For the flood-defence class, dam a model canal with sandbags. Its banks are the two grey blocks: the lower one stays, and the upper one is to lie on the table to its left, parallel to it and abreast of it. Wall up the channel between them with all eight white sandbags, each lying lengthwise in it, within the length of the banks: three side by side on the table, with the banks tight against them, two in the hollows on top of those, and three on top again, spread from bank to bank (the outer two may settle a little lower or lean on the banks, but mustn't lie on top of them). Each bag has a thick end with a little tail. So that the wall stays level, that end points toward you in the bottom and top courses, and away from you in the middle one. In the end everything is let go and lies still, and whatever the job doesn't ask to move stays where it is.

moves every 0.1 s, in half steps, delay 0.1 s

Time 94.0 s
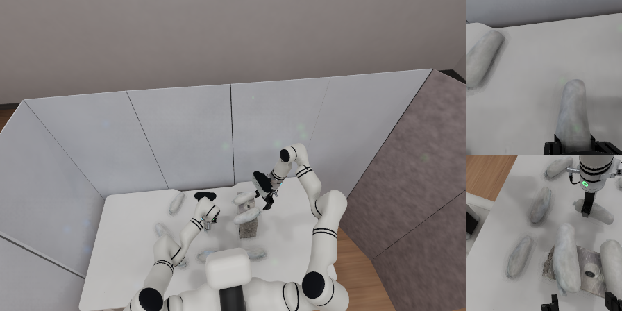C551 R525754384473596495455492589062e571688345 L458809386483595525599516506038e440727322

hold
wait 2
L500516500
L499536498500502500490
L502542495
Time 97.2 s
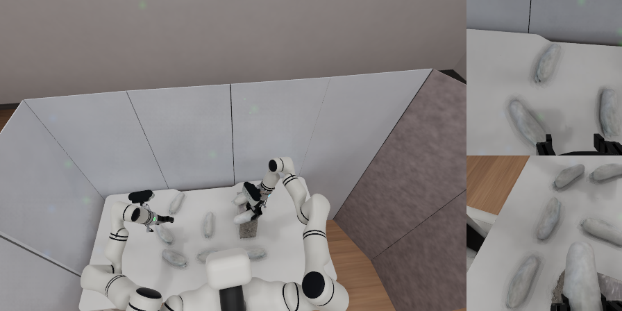C551 R513773378468593483454500589038e561699346 L413775372510594531599487509062e391719300

hold
hold
hold
R496470502501506497490
R493438503500512496490
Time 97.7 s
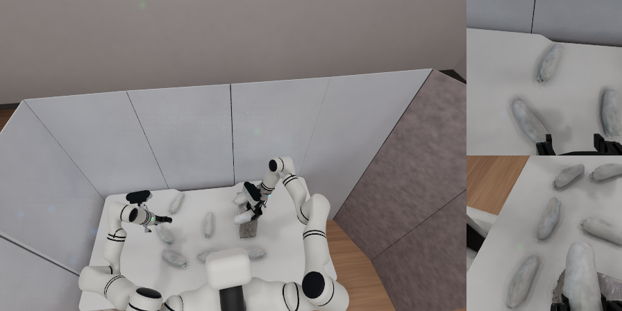C551 R513773378468593483455501589038e561698346 L412774371510594531599486510062e390719299

R473436509501530491490
R460450513501552487490
R452472510503556486490
R455486511503556488490
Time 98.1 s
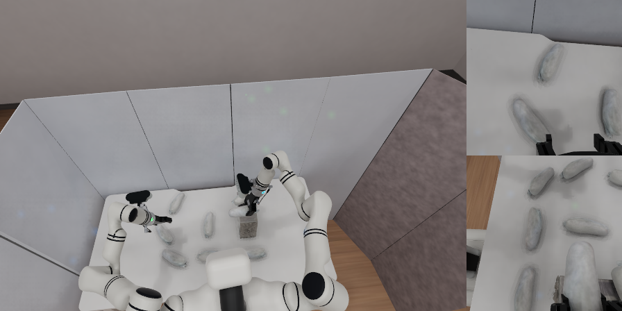C551 R507762379473596491485505599038e560694347 L412774371510594531599486510062e390719299

R454500509504556490490
R453506507505558491490
R452514505506558493490
R452518505507556495490e457524496
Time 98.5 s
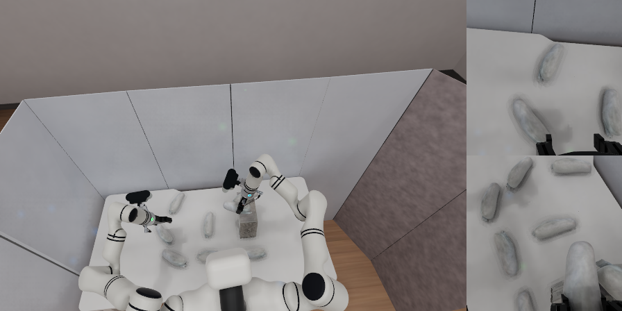C551 R499762382480598504532502595038e556695347 L412774371510594531599486510062e390719299

R452524505506558498490e454530494
R452532501506558498490
R454540500509556501490
R455542502510556504490
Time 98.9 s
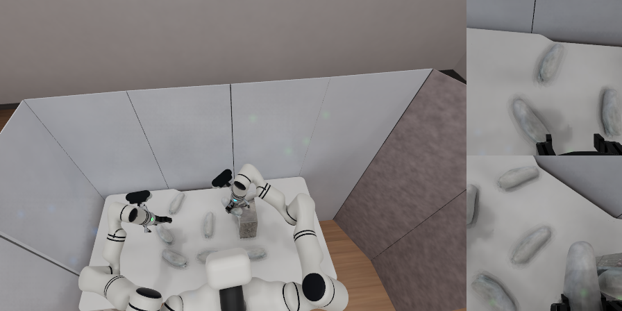C551 R491767384487598517572497569038e548700346 L412774371510594531599486510062e390719299

R461556501509558507490
R463566500509558507490
R473592498510554509490
R485612500510550509490
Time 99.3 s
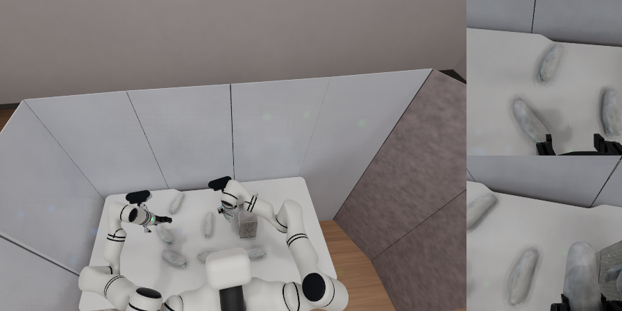C551 R485779387494595531596497529038e540708342 L412774371510594531599486510062e390719299

R504622494505532507490
R516620491502514504490
R516594491499506503490
R508568492
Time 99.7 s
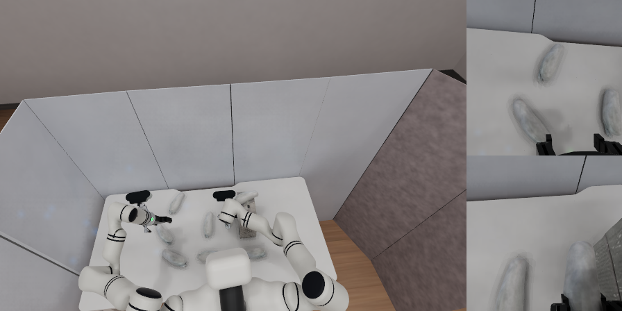C551 R486801387498593536600499508038e538719336 L412774371510594531599486510062e390719299

R498534494
R499512494
R497502497
hold
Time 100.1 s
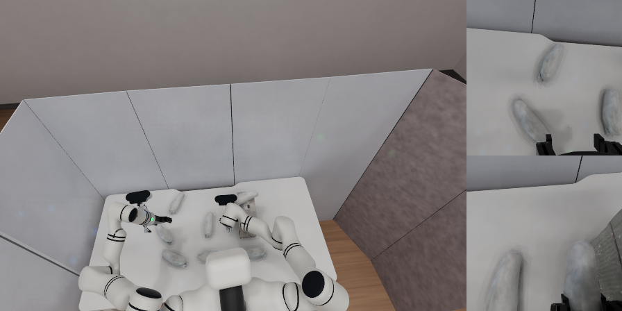C551 R487808387497593536600500508038e537722334 L412774371510594531599486510062e390719299

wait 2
R497520499
R497538499
R500544496
R498540496
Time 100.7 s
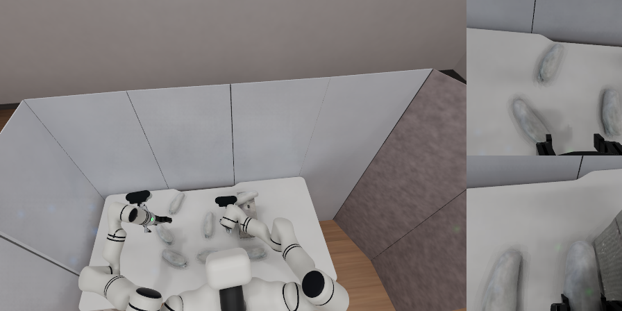C551 R487812387497593536600500508038e536723333 L412774371510594531599486510062e390719299

R498534496
R498530496
R497516497500500500514e490492502
R497504497500500500512e495486509
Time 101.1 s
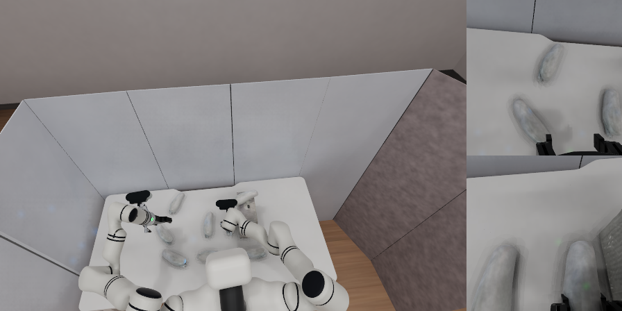C551 R487819387497593536600500508038e534725331 L412774371510594531599486510062e390719299

R497496499498502501509
R501496506
R500498504
hold
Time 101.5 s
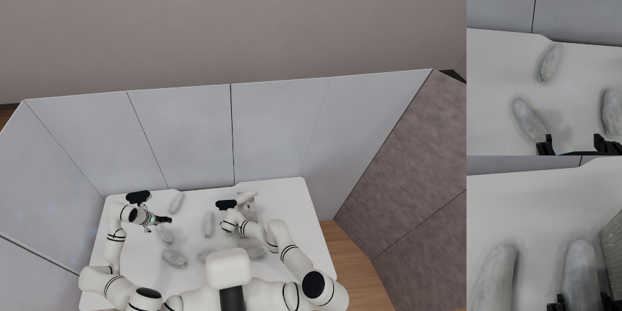C551 R487819387498593536600499508048e533723332 L412774371510594531599486510062e390719299

hold
hold
hold
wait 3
R499472498
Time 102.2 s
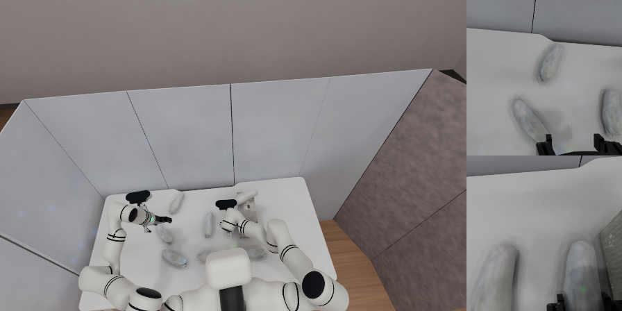C551 R487819387498593535600500507048e533723332 L412774371510594531599486510062e390719299

R497444499
R492410506503500501481 L532494508500512500500
R486390508503500501481 L564488518502526499500
R483378512504496505466 L604480530504540500500
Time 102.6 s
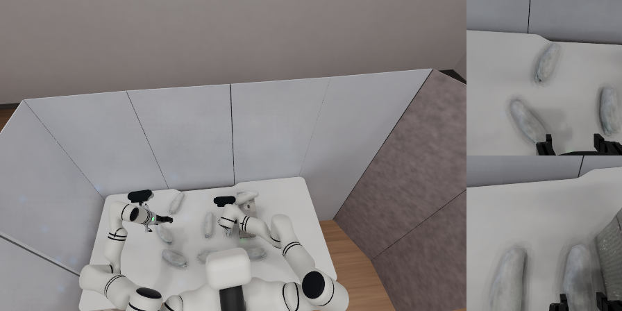C551 R484806385497594535600501508036e537719336 L416773372511594531599487504062e391718301

R492374512505496507476 L623478535506548499500
R513372514505496511480 L636474538508552499500
R525374518505494513493 L634474539510548498500
R556386524508492518500 L636474540512550497500
